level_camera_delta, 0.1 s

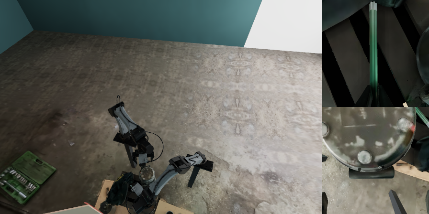R -116 1167 504, 7 93 -36, -98 0 -18, 98. L -138 1288 318, -38 86 35, 64 -3 77, 8. Camera 1324, 0 76 65, 100 0 0

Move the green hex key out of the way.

R500500500 L507480490498489502492
